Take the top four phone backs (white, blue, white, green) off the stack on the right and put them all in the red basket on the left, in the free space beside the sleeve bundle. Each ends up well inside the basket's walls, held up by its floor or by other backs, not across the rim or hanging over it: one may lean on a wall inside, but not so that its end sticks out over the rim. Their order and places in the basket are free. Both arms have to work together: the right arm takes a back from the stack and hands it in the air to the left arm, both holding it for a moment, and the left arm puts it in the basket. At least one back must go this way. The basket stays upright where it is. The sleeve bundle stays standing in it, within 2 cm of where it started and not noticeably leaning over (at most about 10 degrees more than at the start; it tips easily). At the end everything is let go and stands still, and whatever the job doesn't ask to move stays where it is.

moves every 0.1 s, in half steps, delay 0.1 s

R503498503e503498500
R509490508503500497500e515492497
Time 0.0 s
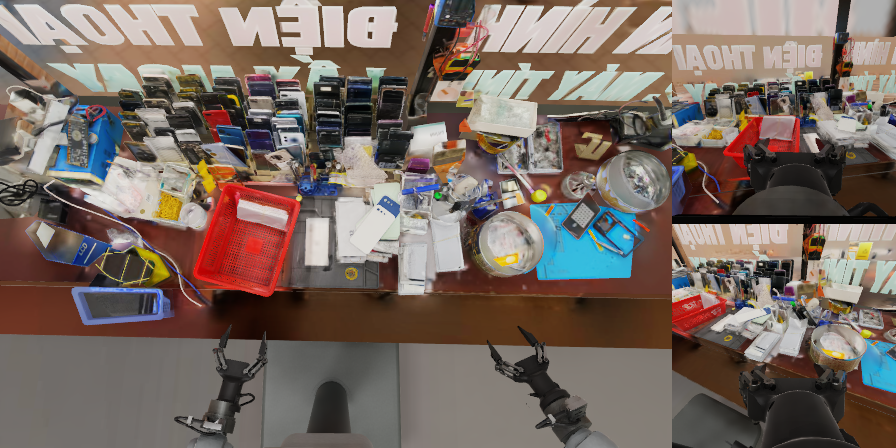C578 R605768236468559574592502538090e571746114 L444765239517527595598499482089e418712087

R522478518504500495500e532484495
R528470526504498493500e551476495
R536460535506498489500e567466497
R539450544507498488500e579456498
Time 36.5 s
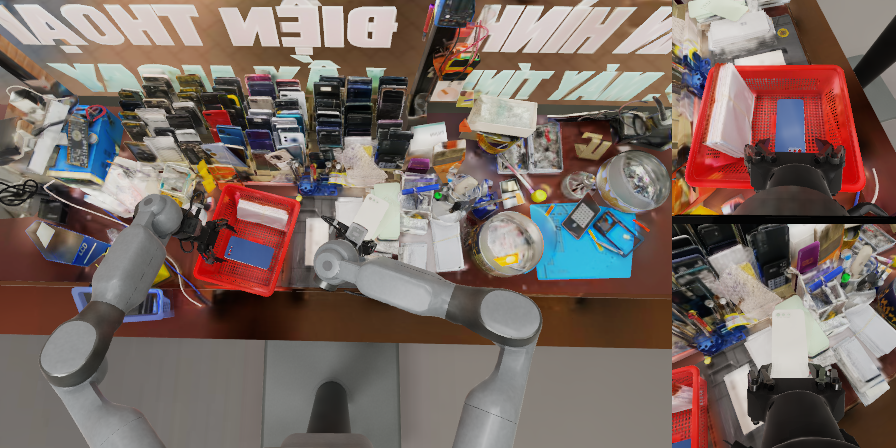C578 R515786303518591538590501456070e580687244 L422798295540591488474499403088e381692225

R477494487500444500490 L545414505501506498500
R476494485500444500490 L559422510501506498500
R476492488501444498490 L578444509500510497500
R477494487501446498490 L591460512501510498500
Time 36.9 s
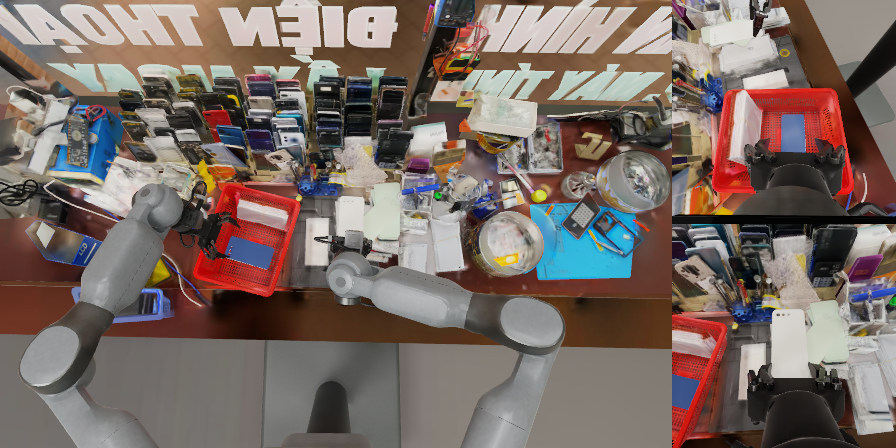C578 R508785300500591542600501499070e587683241 L430783297540591487471499404088e380685225

R477494487500446500490 L596480509501510498500
R477496487500444500490 L596490512501510498500
R478494489500444500490 L594498512498510499500
R477496487498446499490 L591502512498510499500
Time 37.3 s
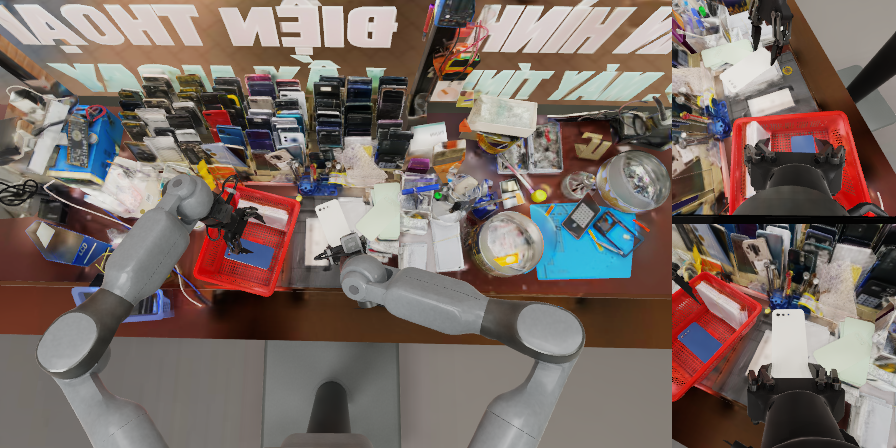C578 R501784297482590539591501541070e592678238 L448779299539591485465500406088e387685232

R478494489501446498490e497450500 L578504509500508500500
R479494494501446498490e486440504 L569502507500506500500
R485494496503452497490 L561502508501506498500
R484494500501458498490 L556502507
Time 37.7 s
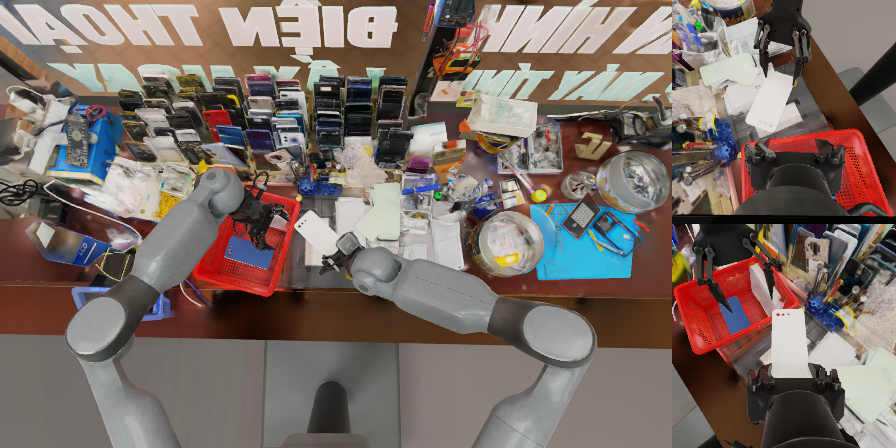C578 R496783293468590528567501574070e592670238 L463780301538591483459500409088e396686238

R487498497498468499490e468450510 L543502504498504499500
R492498501501476498490e461442512 L537500505
R496496502503480497490 L526500503
R496498502501486498490 L520500501
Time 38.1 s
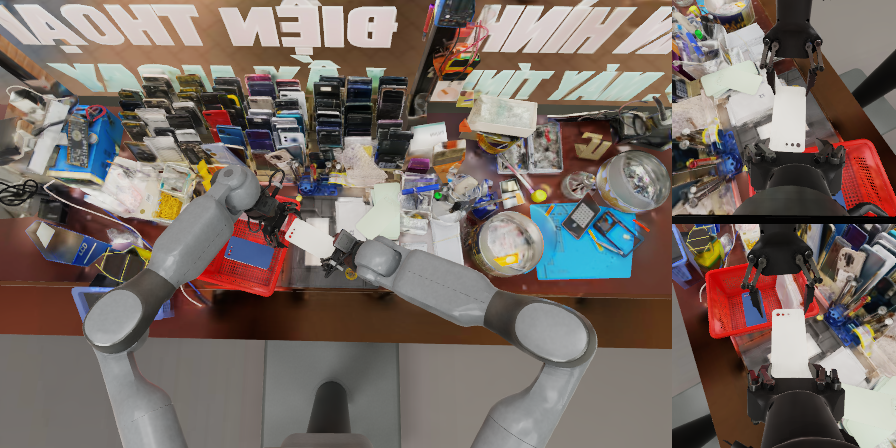C578 R493782292462590520549501587070e588662240 L471781302538591482457500410088e402687241

R497500503501494498490e478476505 L510500500e511488506
Re482478503 L508498499e506488505
hold
L503496503
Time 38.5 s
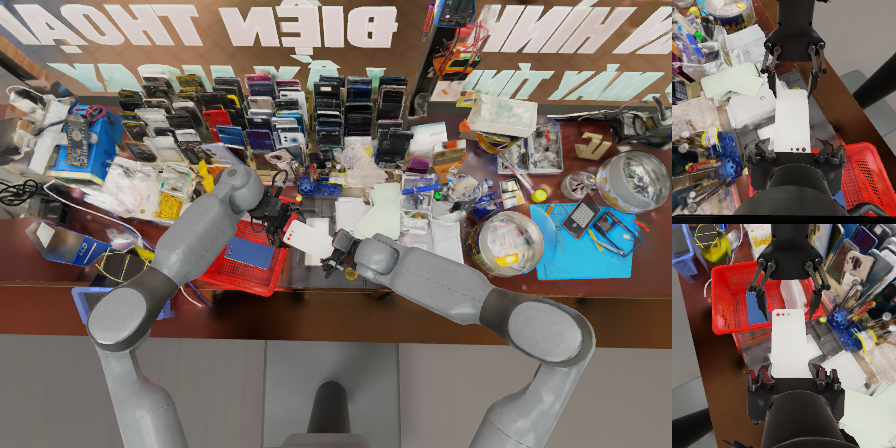C578 R492782292462591519545500589070e585659240 L472781302538590481458499409088e403686242

L504496501
L504496501
L504496501
L504498501
L504498501
L504498501
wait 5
L503506497
L504514495
Re482476503 L505520494
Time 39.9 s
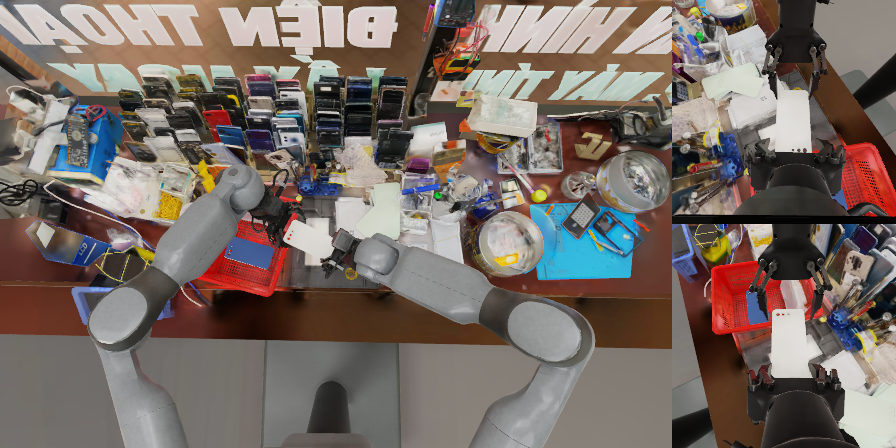C578 R492782292462591519545500589070e584658240 L473781302539590482458500409088e404686242

Re476470504 L505522491
R503500503 L504514493500502500460
L501508496500502500460
L501504496500502500460
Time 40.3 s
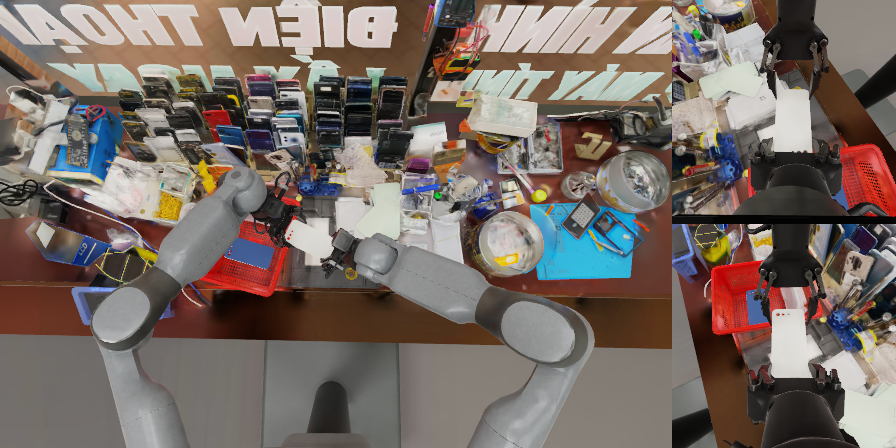C578 R492782292462591519545500589070e582655241 L474783301538590482457500410074e404687242

L501504496500502500460
L501504496500502500460
L501504496500502500460
L501504496
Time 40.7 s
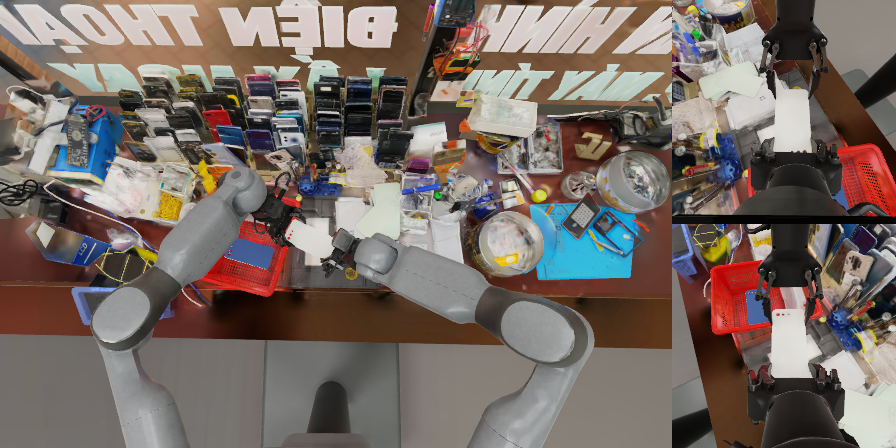C578 R492782292462591519545500589070e581655241 L474783301538590482457500410070e404687242

L501504496
R500500500500500500520 L500504497
R500498500500500500520 L500504497
R500498500500500500516
hold
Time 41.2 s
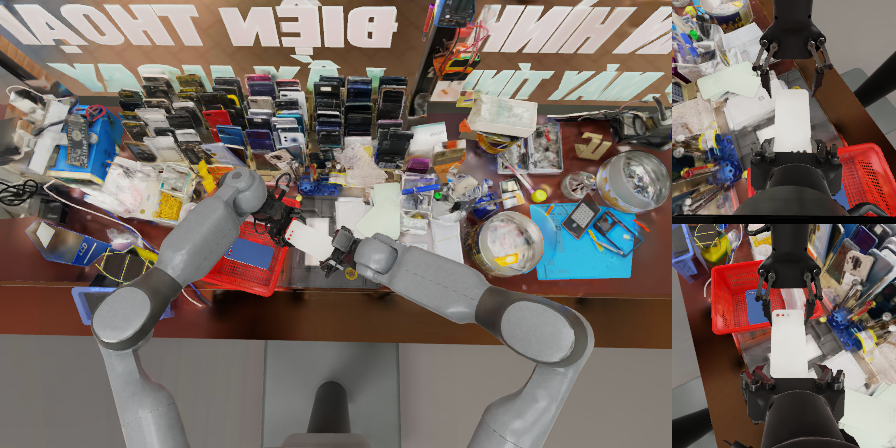C578 R492782292462591519545500589087e582655241 L474784301538591481456500410070e404687242

hold
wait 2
R516494493 L490498500
R533486485 L483498499500496500490
R543492494500522500500 L461498497
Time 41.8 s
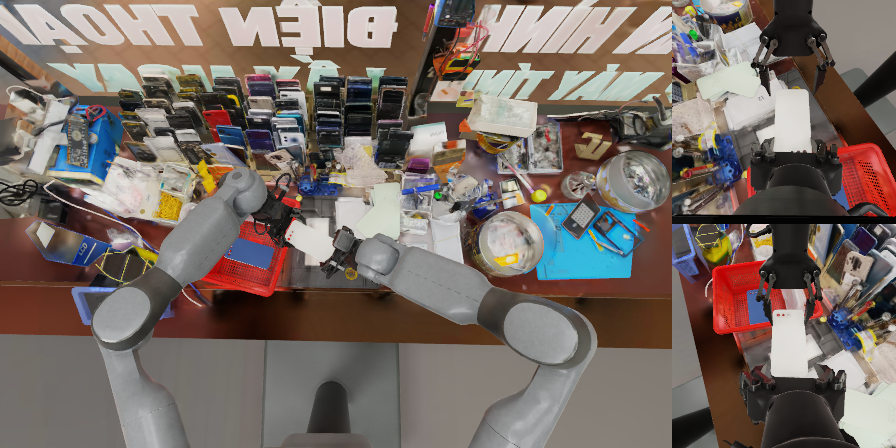C578 R493781292462591519544500590089e582654240 L474784301538591481456500410070e404687242

R543498504500544500500e519486487 L448496497500494500490e466484485
R532504505499552502500e504492495 L431494496500492500490e456482477
R530508511501556498500 L421492495500492500490
R524512512498558499500 L414492495500492500490
